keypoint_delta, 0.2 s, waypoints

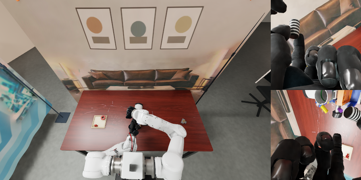R -23 949 463, 33 94 -3, 55 -21 -81, 69, tips -74 -112 164, -48 -196 171, -30 -151 102, -14 -149 95, -2 -130 70. L -28 972 460, 3 -66 75, 29 73 63, 13, tips -18 143 197, -6 155 185, -1 133 118, 2 131 100, 14 126 83. Camera 1282, -1 77 63, 100 2 0

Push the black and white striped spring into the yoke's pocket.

R500470499497501507503499497t498502499i498498500l500500500 L500501501498494495502503503t500500500i500500500r500500500l500500500
